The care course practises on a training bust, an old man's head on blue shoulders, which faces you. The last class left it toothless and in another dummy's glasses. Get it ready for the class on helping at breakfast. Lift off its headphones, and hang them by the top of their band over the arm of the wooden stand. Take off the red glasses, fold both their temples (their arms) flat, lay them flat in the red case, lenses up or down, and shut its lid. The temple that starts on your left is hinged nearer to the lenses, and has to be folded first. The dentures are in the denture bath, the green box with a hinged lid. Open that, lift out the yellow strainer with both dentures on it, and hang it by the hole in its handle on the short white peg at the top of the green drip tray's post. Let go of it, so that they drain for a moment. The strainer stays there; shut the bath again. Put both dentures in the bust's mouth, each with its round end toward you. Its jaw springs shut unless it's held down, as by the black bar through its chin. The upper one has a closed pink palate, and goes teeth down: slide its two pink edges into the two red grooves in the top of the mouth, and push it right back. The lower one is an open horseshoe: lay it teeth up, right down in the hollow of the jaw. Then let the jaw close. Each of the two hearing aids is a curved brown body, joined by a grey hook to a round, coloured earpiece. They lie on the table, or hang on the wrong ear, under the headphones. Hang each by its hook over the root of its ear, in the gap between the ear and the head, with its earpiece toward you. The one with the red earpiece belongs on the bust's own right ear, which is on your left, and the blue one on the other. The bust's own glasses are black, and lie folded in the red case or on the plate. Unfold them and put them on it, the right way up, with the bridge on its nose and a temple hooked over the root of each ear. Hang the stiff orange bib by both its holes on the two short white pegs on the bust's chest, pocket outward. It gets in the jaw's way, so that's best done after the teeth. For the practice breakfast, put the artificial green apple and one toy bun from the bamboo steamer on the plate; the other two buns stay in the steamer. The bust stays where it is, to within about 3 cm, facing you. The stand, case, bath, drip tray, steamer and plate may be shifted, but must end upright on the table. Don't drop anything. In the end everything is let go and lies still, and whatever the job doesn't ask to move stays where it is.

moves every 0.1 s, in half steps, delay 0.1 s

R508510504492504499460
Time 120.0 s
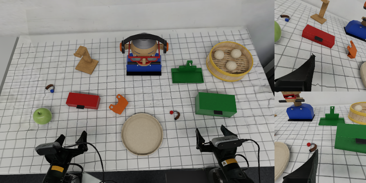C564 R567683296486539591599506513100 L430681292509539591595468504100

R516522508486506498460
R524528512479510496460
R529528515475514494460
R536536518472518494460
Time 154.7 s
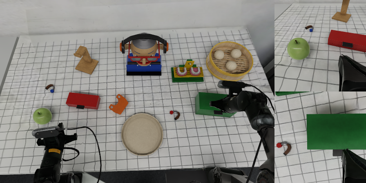C564 R585686320503596528599501489000 L414685304482549585598511515000

R504476505506500498500 L487540558485530527500
R502488503 L500552556484534515500
R503494500 L508536540492526506500
L516542531493526498500
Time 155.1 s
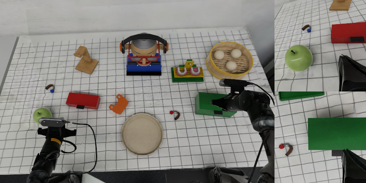C564 R585682321503595531599500489000 L411692311485556581597526500000

L521554527491530492500
L518540524495526494500
L528542516497526487500
L531542514498524481500
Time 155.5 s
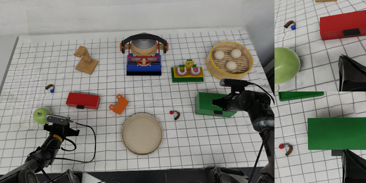C564 R585682321503595531599500489000 L414702314501563578596520483000

L526532511499520483500
L529526508501520482500
L528524504501518479500
L530524502501516479500
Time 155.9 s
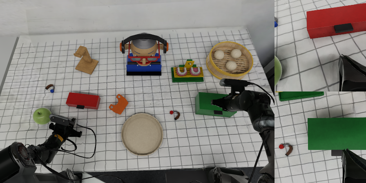C564 R585682321503595531599500489000 L419709315516564575596509472000

L520512503505512486500
L513504513504508492500
L506498521505504496500
L505498524
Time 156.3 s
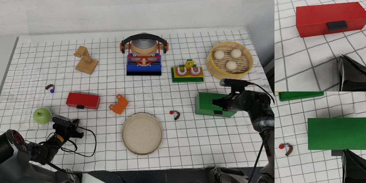C564 R585682321503595531599500489000 L422711315525562574594502467000

L510500523502502496500
L507500522502500493500
L507500522502500493500
L506500521501500494500
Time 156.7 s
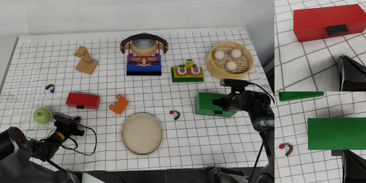C564 R585682321503595531599500489000 L423712318527561574594501465000

L505498516
L501498512
L499500506
L498502504
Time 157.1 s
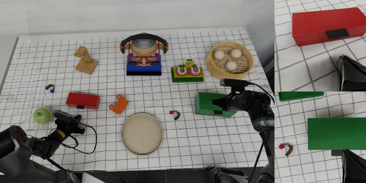C564 R585682321503595531599500489000 L424711320529560574593500464000

hold
hold
hold
hold
hold
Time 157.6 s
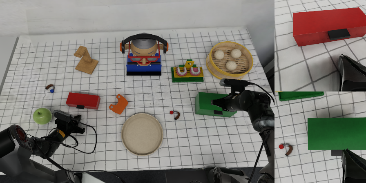C564 R585682321503595531599500489000 L423711320529560574594499465000

hold
hold
L502498516
L503498533502498499500
L503496543
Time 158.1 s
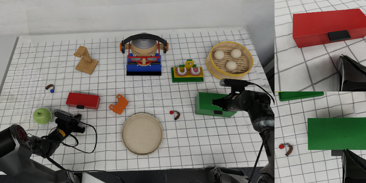C564 R585682321503595531599500489000 L424711322529560575594499465000

L501494544
L501480534
L501466527
L501454524
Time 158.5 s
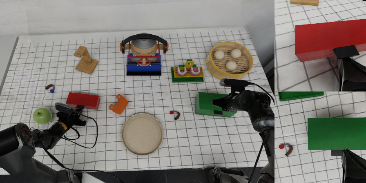C564 R585682321503595531599500489000 L424710329529559575594499466000

L505444529
L507444532
L507446532
L506450538
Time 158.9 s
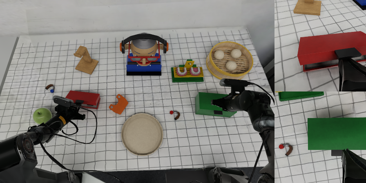C564 R585682321503595531599500489000 L425702334528560575594498467000

L506452541
L505458546
L505464549
L505472552
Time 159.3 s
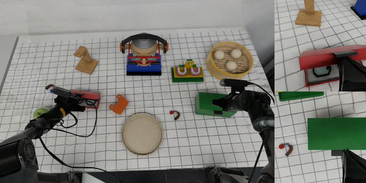C564 R585682321503595531599500489000 L426695342528560575594498466000

L506482554
L503494550
L503502543
L501504537
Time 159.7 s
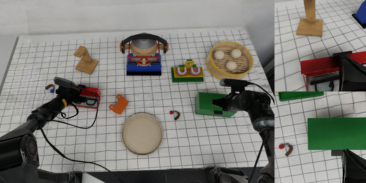C564 R585682321503595531599500489000 L427692351528559575594498466000

L500504523
L498504517
L497506515
L498508517
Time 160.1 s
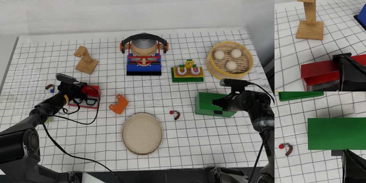C564 R585682321503595531599500489000 L428693355529560575594498466000

L496506518
L496506518
L496504518
L497504515
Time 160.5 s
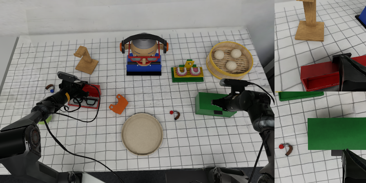C564 R585682321503595531599500489000 L428694357529560575594498466000

L496502508
L495500504
L494498502
L494498502
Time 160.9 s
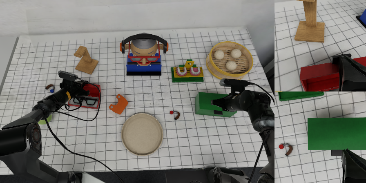C564 R585682321503595531599500489000 L429695359529560575594497466000

L494498502
L496498501
hold
hold
hold
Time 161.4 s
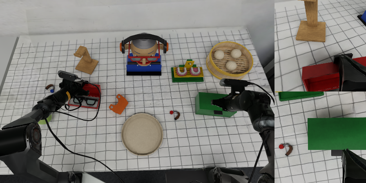C564 R585682321503595531599500489000 L428695359528561575594499466000

hold
L490480477
L482462453
L474456457500490497539
L470462470499478496539
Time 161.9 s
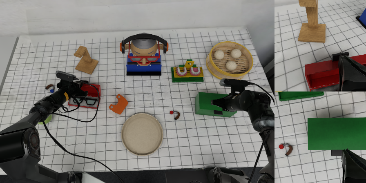C564 R585682321503595531599500489000 L427691357527560575594500466000

L471472492500466493526
L466484506497458492507
L473492508491454489500
L476496505490454487500
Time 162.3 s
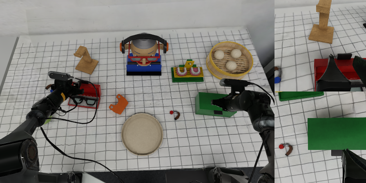C564 R585682321503595531599500489000 L422686355514559579599499483039

L483496501489454486500
L488498494488454484500
L495504484485456481500
L500510477483458481500
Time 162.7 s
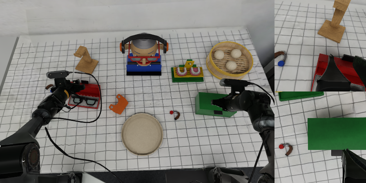C564 R585682321503595531599500489000 L420686356500564577600494505039

L510514470479462479500
L516516465477464477500
L525518461475468477500
L527520459475468477500
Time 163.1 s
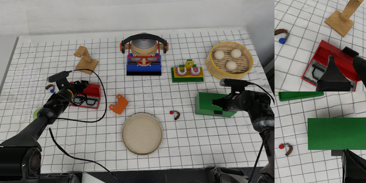C564 R585682321503595531599500489000 L422689350491574567594484531039

L528518461473470478500
L529516462475468477500
L529514465475468477500
L528516468473466478500
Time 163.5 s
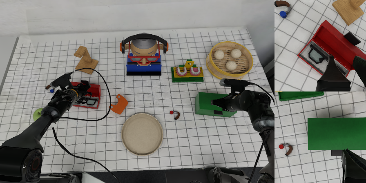C564 R585682321503595531599500489000 L426691345490583555587480546039

L525516473474466479500
L523518477473464481500
L515518483474462482500
L510516487475460484500
